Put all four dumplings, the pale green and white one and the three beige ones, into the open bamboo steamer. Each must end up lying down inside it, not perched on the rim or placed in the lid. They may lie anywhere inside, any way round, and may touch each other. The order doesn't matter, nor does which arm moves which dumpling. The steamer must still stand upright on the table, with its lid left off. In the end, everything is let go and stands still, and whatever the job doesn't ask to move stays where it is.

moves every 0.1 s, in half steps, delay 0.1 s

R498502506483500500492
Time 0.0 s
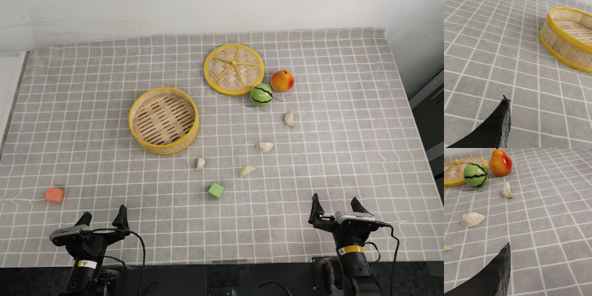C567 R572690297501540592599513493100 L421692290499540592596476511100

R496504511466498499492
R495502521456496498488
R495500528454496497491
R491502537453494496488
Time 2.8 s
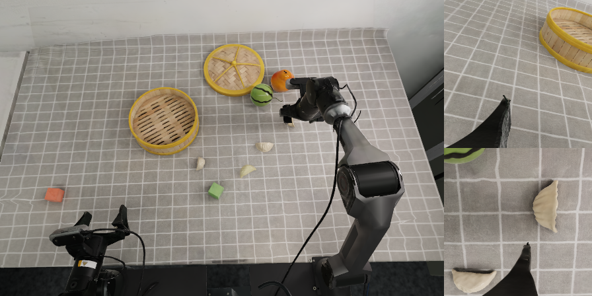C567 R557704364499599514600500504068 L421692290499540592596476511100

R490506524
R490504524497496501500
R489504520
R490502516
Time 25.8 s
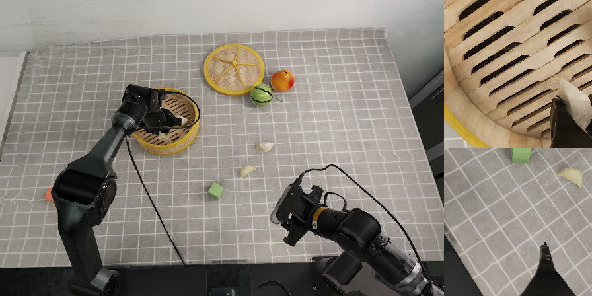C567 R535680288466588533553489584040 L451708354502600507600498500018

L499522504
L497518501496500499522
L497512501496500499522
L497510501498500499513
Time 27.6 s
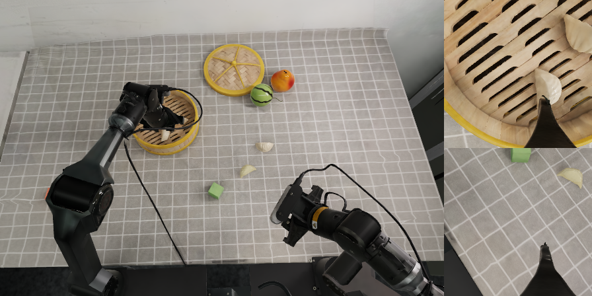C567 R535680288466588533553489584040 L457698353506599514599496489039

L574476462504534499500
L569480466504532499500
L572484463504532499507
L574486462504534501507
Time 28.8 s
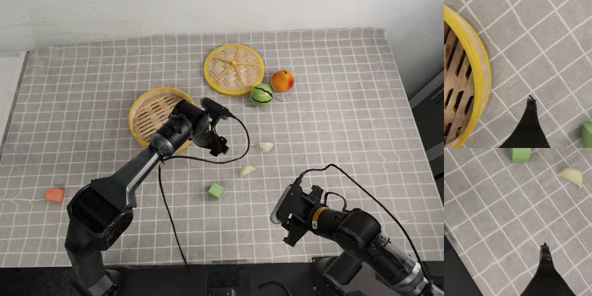C567 R535680288466588533553489584040 L492695337513598514579498438060

L580506470507532498508
L578506470507532498500
L578512470504530499500
L572516474504528499500
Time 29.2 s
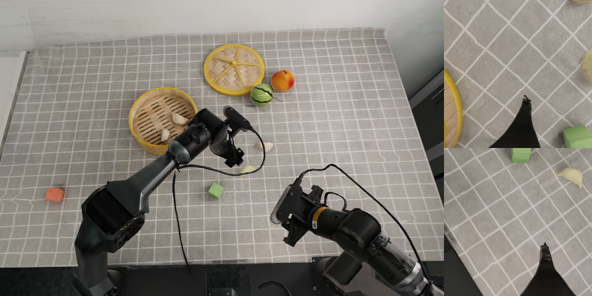C567 R535680288466588533553489584040 L506697331516598513565499424067

L565516478504524499500
L554514478503522499500
L536508487503514499500
L527510490503510499500
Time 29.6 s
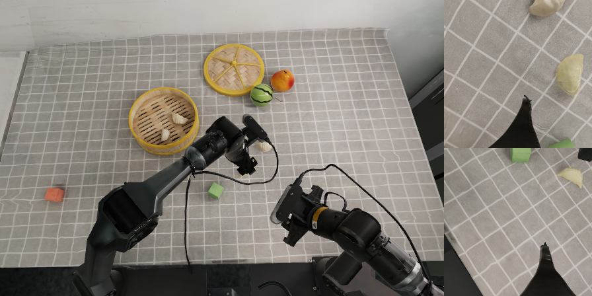C567 R535680288466588533553489584040 L513700328517598511557500418067

L522514493502508501500
L521516494502508501500
L520516496502506501500
L518512498502506501500
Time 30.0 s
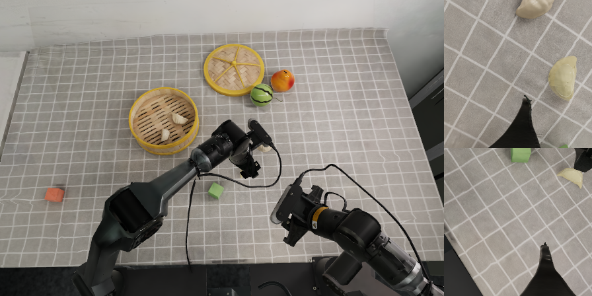C567 R535680288466588533553489584040 L515703327515598510554500416067

L518510498503506499500
L518510498503506499500
L516510497
L515506499
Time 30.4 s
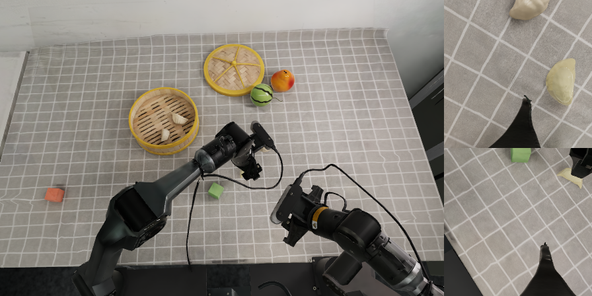C567 R535680288466588533553489584040 L516705327515599509553500415067

L513500500
L511498499
L510496501
L510496501
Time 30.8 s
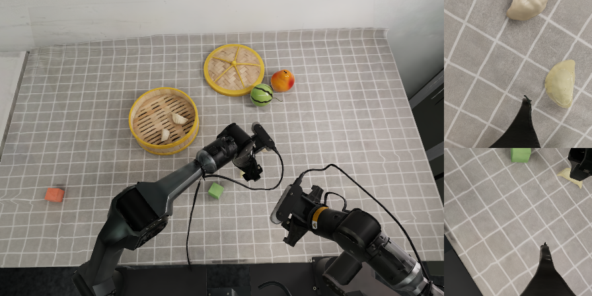C567 R535680288466588533553489584040 L516706327515598509552500415067

L508496501
L504496501
hold
hold
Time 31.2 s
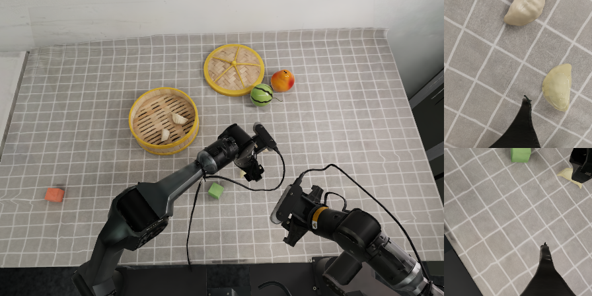C567 R535680288466588533553489584040 L517705327516598510552500415067

hold
L502526501496496505500
L506552502491492508500
L503564499490494509495
L497562497490494509495
L495544496493496508492
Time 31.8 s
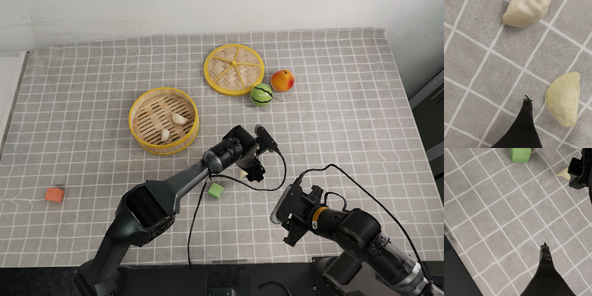C567 R535680288466588533553489584040 L518714327512599506553499415064

L497528497494498504492
L498516499497498503492
L496512499497498503492
L496508499497498503492
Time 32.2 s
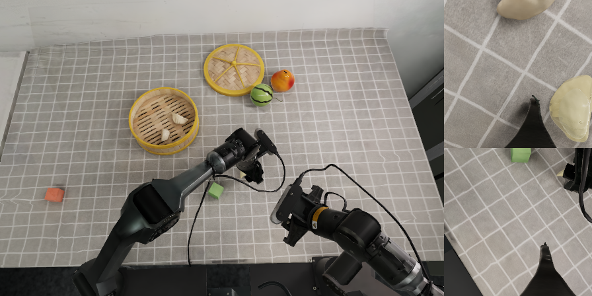C567 R535680288466588533553489584040 L518718327510599505554499416051

L495504496497498501492
L495502496497498501492
L495502496497498503492
L493502496497498503492
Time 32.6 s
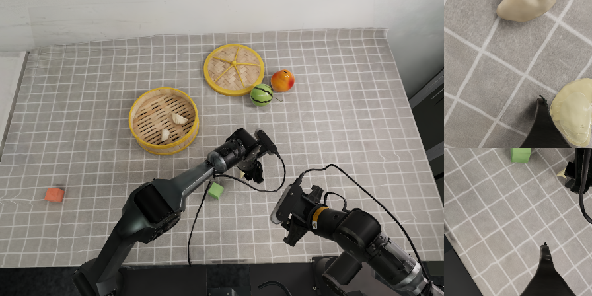C567 R535680288466588533553489584040 L518718327510599505554499416041

L493502496497498501492
L495502496497498501492
L495502496497498501492
L495500496497498501492
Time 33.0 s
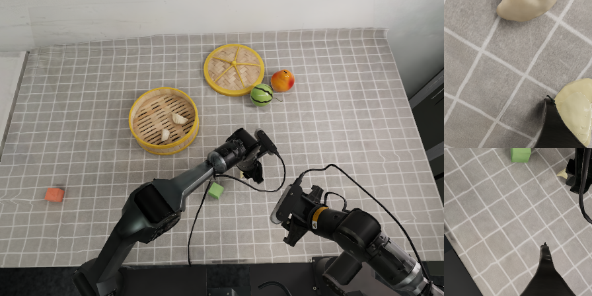C567 R535680288466588533553489584040 L518718327510599505554499416029

L496500499499500502492
L498500499500500500492
L498500499500500500492
L498500499500500500495
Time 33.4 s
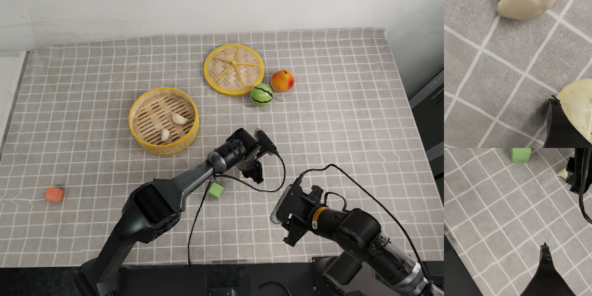C567 R535680288466588533553489584040 L518719327510599505554498416024

L498500499500500500495
L497462503504500495506
L496424505510498491500
L479392518513494486500
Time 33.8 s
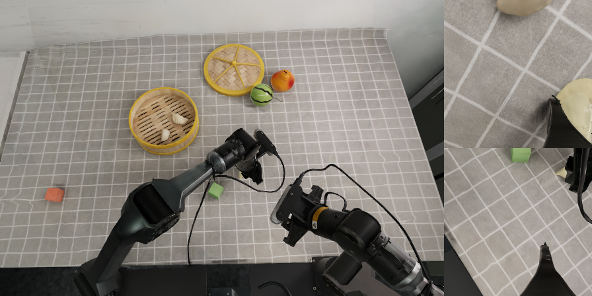C567 R535680288466588533553489584040 L517712327512599507555499416024

L464378530517490482500
L470416526510492489500
L482458517506494494500
L494490506
